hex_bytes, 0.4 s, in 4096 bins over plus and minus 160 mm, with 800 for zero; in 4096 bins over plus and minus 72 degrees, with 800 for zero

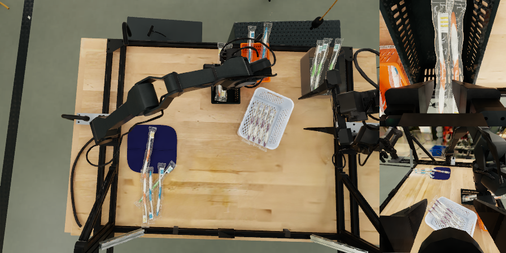R 315 584 94, -84 53 -10, -12 1 99, 79. L 140 796 283, 1 90 44, -100 -1 5, 26. Camera 873, 0 100 10, 100 0 0

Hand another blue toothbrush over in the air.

80080080080080080000FA4795859585F8627FCADB
